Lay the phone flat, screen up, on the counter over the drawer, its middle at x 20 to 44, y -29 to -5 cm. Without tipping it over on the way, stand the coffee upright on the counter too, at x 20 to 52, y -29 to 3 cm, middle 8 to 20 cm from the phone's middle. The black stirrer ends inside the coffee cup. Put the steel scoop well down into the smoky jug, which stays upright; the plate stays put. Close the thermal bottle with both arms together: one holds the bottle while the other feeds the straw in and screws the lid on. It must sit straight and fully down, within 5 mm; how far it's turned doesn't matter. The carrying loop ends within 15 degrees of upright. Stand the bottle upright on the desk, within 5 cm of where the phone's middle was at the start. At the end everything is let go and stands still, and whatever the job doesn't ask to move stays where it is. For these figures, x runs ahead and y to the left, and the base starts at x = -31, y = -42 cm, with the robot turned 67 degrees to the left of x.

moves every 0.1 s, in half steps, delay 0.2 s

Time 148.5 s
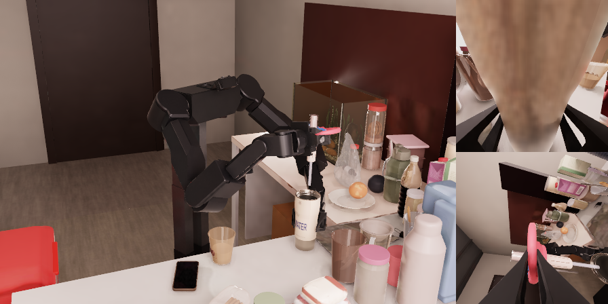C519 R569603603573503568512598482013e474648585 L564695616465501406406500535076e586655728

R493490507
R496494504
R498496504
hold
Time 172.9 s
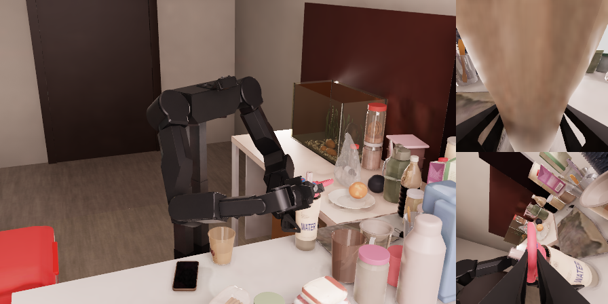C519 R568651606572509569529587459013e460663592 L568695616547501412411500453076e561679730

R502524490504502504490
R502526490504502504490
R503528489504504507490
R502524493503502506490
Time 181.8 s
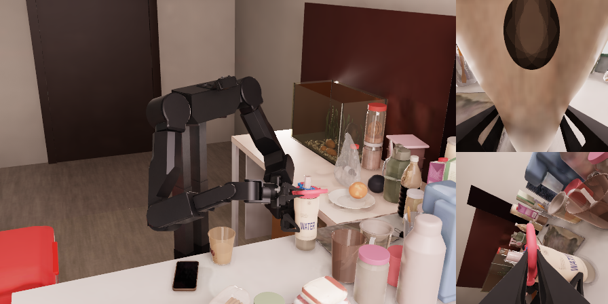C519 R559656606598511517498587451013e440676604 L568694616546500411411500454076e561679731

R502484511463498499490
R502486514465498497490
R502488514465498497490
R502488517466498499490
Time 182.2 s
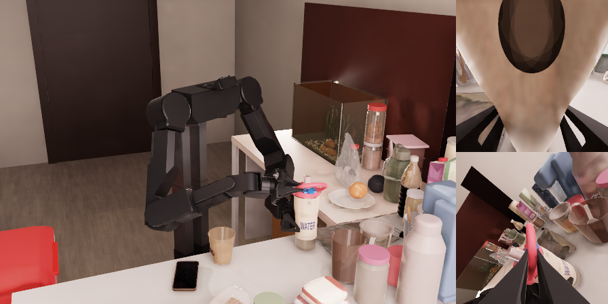C519 R559652609598513514501571430013e439672600 L568694616546500411411500454076e561679731

R502490517466498499490
R502490520465498497490
R502490520465498497490
R502492523466498499490
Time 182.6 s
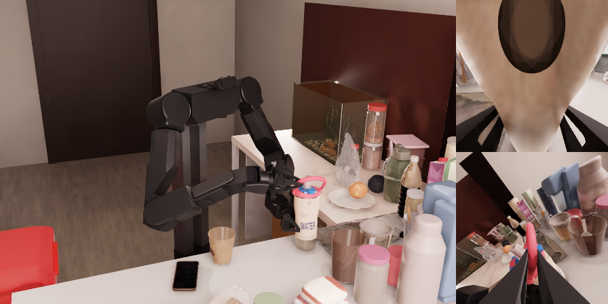C519 R558649611599513510502551414013e439669596 L568694616546501411411500454076e561679731

R502494523465498497490
R503494524465498497490
R504498516480498499490
R502500514484496501490
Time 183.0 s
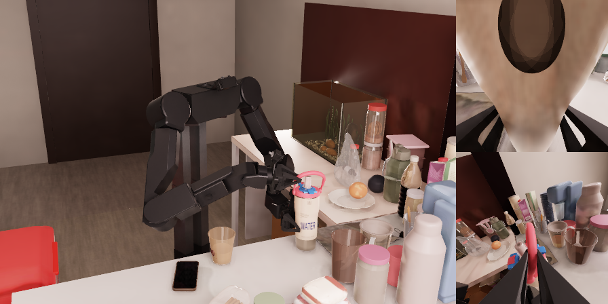C519 R558647615599513506502527404013e440667594 L568694616546501411411500454076e561679731

R502500514477498499490
R504500519476498500490
R504502519479496501490
R502502517477496499490
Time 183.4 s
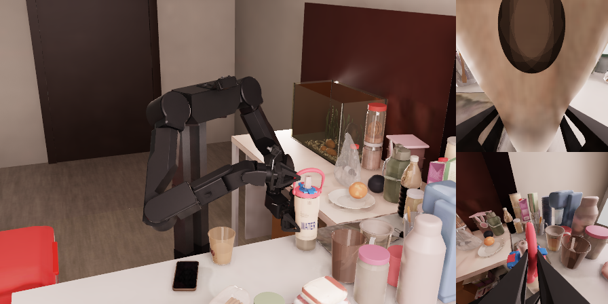C519 R557646617599512504502512401013e441665592 L568694616546501411411500454076e561679731

R502502520477498499490
R502502514486498499490
R504504507e506486489
R504504504
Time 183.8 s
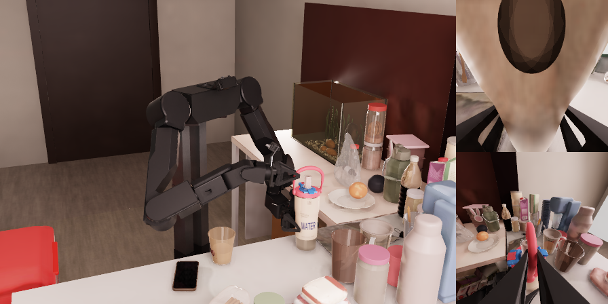C519 R557646620599511502502498400013e442664591 L568694616546501411411500454076e561679731

R504502504
R504502502
R504502502
R503504503
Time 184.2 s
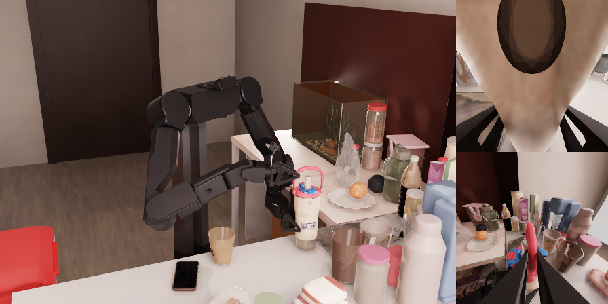C519 R557646620599511502502496400013e442663590 L568694616546501411411500454076e561679731

R503504503
R503504503500498503529
R504502502500498503528
R504500499500500500523
R505488485
R503492486
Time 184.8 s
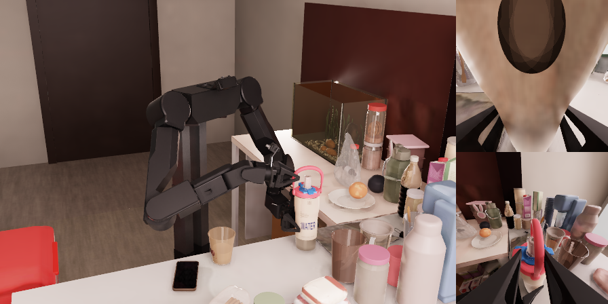C519 R557648623599513505505497400037e442663590 L568694616546501411411500454076e561679731

R503492486
R503496492
R503498494
R502502496
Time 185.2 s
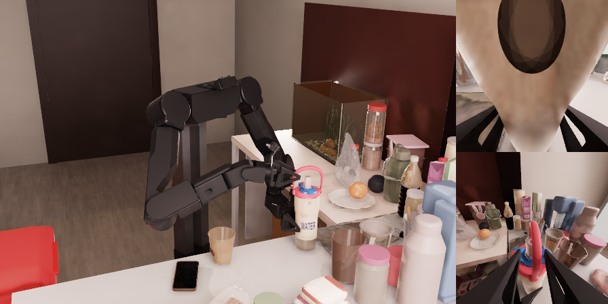C519 R557647622599512504505496400040e442663590 L568694616546501411411500454076e561679731

R472494493
R442488493
R418482500
R440492512
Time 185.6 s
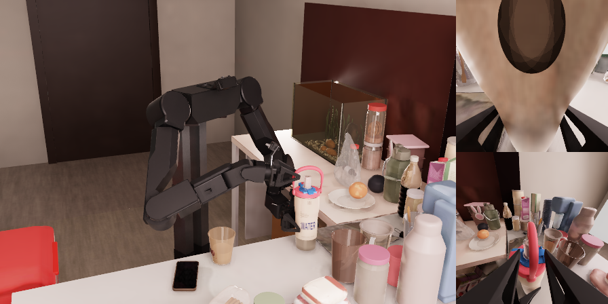C519 R556645620599512503503496400040e441662589 L568694616546501411411500454076e561679731

R444492516
R434484512
R415486511
R442492510
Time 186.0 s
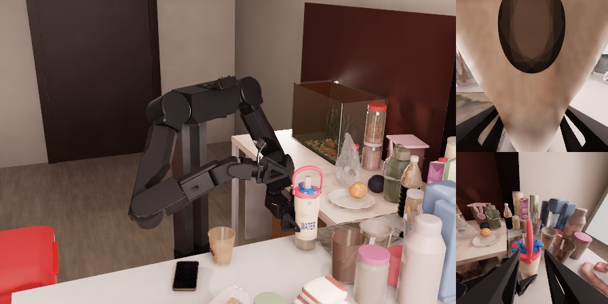C519 R545643619599512502503496400040e430659588 L568694616546501411411500454076e561679731

R474494516 L500488500
R494496517 L500476500
R495498515 L497454500
R495498515 L497430503
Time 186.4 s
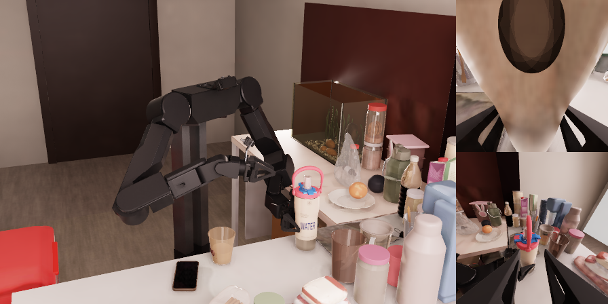C519 R536642618599513502502494400040e420654587 L568694616546502411411500454076e561679731

R495498515 L479430525492504497490
R495500513 L463442542489508497490
R498500510 L457468551494508500490
R500500506 L459492562499506501490
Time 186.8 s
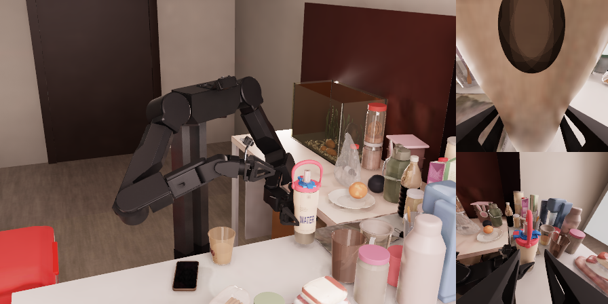C519 R535641619599513502503495400040e420655587 L566688619546503411411501454076e562678734

L461496566496506501490e482502569
L467490571494504500490e480500573
L480490546
L498480548
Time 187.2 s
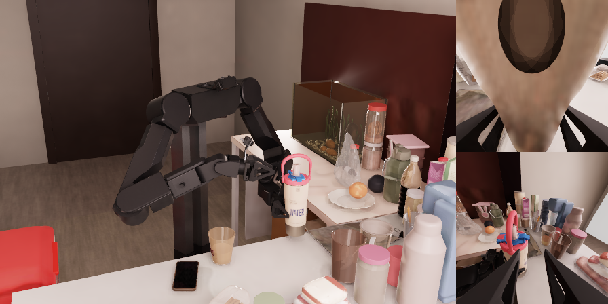C519 R535641620599512503504496400040e420655588 L558689631543503410410501457076e561678744

L503474560492498497490
L501482578494496500490
Re497508508 L498492554
Re497508508 L507482548496496501490
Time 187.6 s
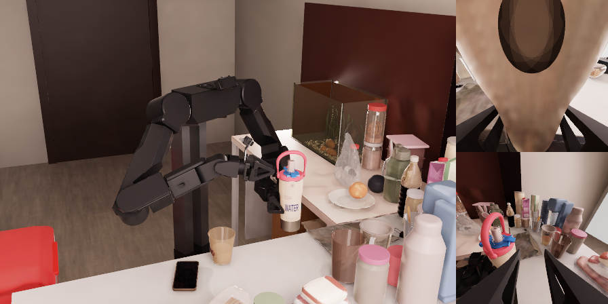C519 R535641620599512503504496400040e420655588 L556690642543502410410501457076e559677754

L518472557493494498490
R499498496 L524478576496494498490
R499498496 L513490553
R499498496 L518482546497494500490e491480546
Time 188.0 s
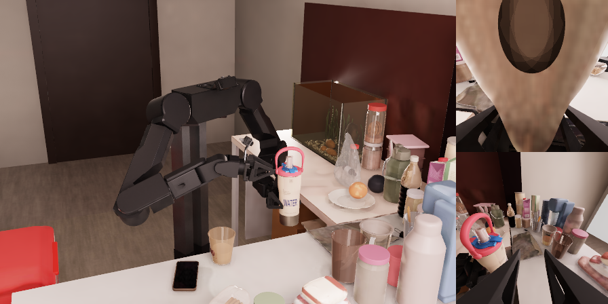C519 R535641620599512504504497400040e420656589 L557690653546502411411501455076e558674764

L528474553493490501490e488474552
L534476569493488501490
L526484549499494499490
L529480544499494499490
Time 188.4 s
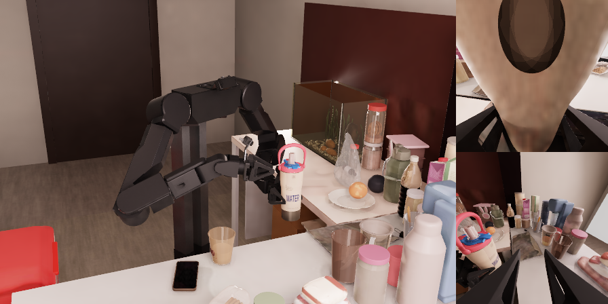C519 R535641620599511503504497400040e420656589 L561690664550502413413500450076e556669774

L533474551494492500490
L541472568494490497490
L526482546499494499490
Re498508507 L527478541499494499490
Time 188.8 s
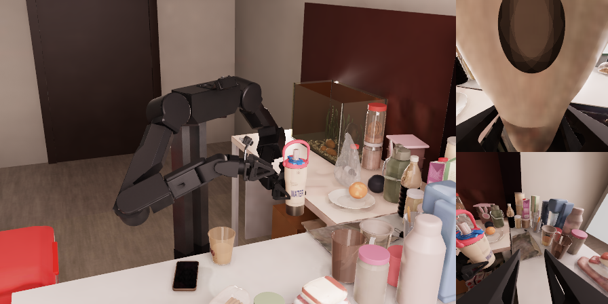C519 R535641620599511503504497400040e420656589 L567690675554502416416500446076e557663782

Re500510508 L532474549494490500490
L544472565497488497490e495450551
R504500502 L528480542500494497490e494466535
L527476541497494497490
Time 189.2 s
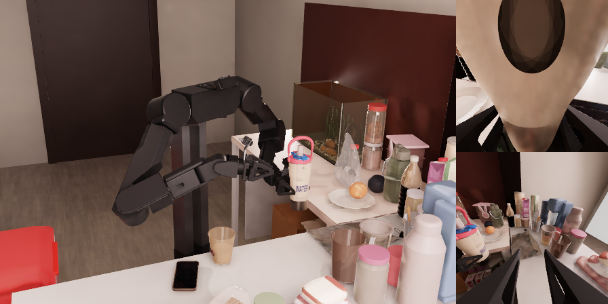C519 R535641620599512503504496400040e419657589 L573690685559502420420500441076e557656789

L533476551494492500490
L545474567499490496490
L528480542499494496490
L525480539499494496490
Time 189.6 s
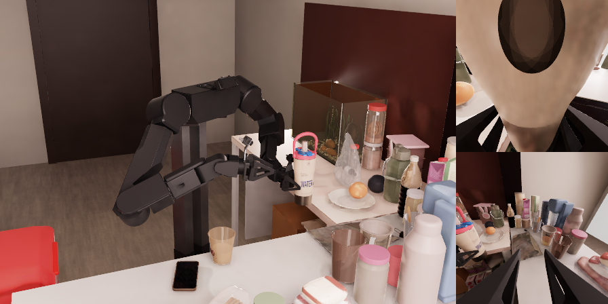C519 R535641620599512503504496400040e420657589 L578689696564502424423500436076e556649795

L529482552496492498490
L537484569502490496490
L529484544502494496490
L528486542500496497490
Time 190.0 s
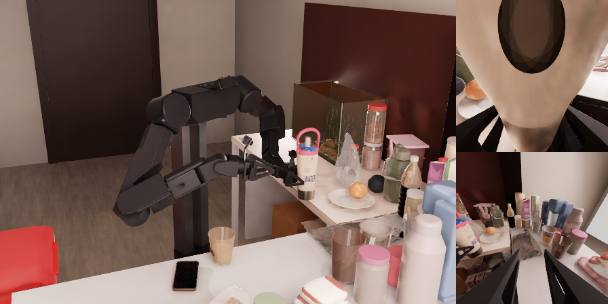C519 R535641620599511504504496400040e420657589 L583688706569502427427499431076e557641800

L530486556497492497490e495456524
L538490574505490493490e496446525
Re497508508 L529492546502492496490
Re497510508 L525488542502496496490
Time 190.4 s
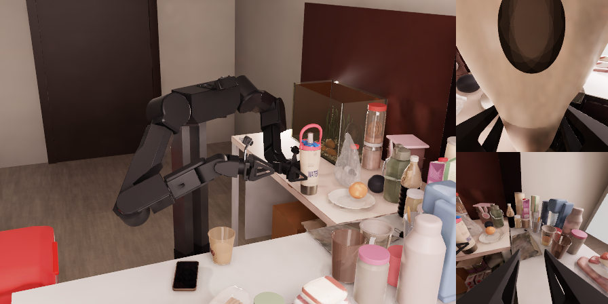C519 R535641620599512503504496400040e420658590 L588687717572501431431499428076e557633804

L529484555499494496490
L535490571504492496490
L527494546503494497490
L525490545502494496490
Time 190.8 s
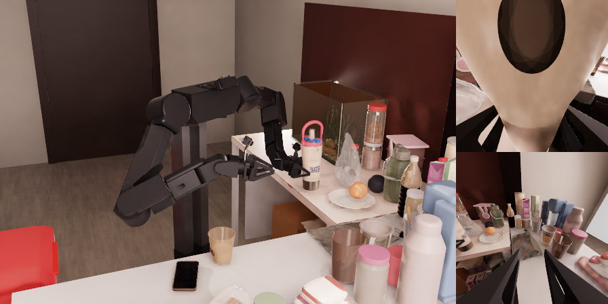C519 R535641620599512503504497400040e420659591 L592687728576501435435499424076e557627807

L526484555499492496490
L533490571504492496490e497456511
L527492543503496497490e495472510
L526490549502492496490
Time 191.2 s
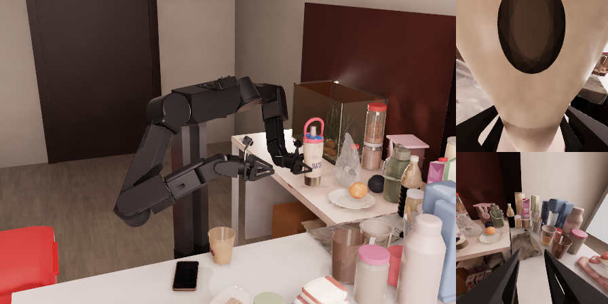C519 R535641620599512503504497400040e420659591 L595687739579501439439499421076e557620808

L522490553497492497490
L525494559503492497490
L525494548504494496490
L520502525503498494490
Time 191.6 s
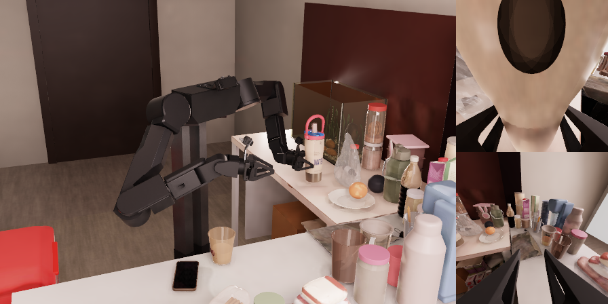C519 R535641620599512503504496400040e420659591 L598687750583501444444499417076e556616810

Re497508508 L517512512e486516505
Re497508508 L514518512499498499490e481522506
L509514513497494497490
R501498504 L507512507497496497490
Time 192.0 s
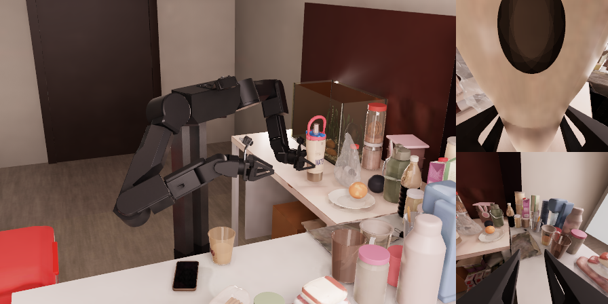C519 R535641620599512503504496400040e419659591 L601689755583503444444501417076e556615810

L504510499
L504510499
L503512500
L504512502
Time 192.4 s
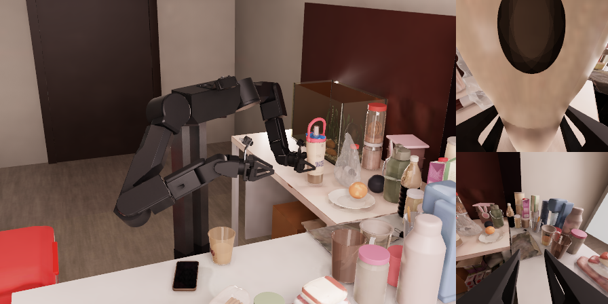C519 R535641620599512503504496400040e419660592 L601692756584502445445501416076e554618811

L504506499
L503500497
L503498497
L503496497
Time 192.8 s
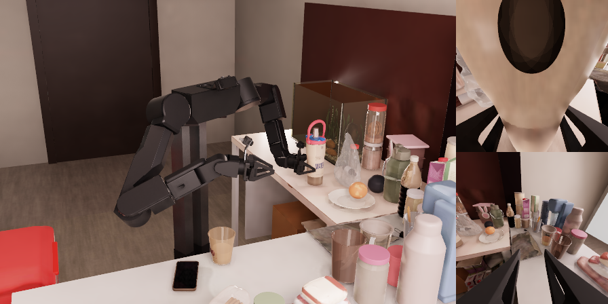C519 R535641620599512503504496400040e420660592 L601694757584502446446501416076e553620811

L503496497
L501496499
hold
hold
